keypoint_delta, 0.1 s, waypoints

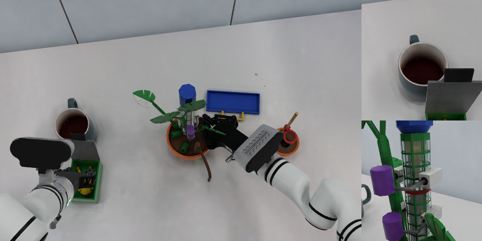R 53 965 367, -65 37 66, 71 0 70, 5. L -211 932 236, 4 89 46, 100 -1 -7, 36. Camera 1030, 0 94 35, 100 0 0

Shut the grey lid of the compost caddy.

R499499500505501504498501497 L500475514480500504524500501
